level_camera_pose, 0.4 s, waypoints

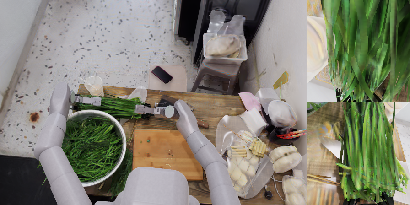R -62 1256 593, -69 64 33, 9 -37 92, 24. L -408 1268 647, 0 94 35, -3 35 -94, 0. Camera 1277, 1 89 46, 100 -1 0
R484814398431564533509463592024 L398817412500594535497535406000

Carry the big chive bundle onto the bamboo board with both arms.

R481806396428562531507462592023 L405812411504594535495535407000
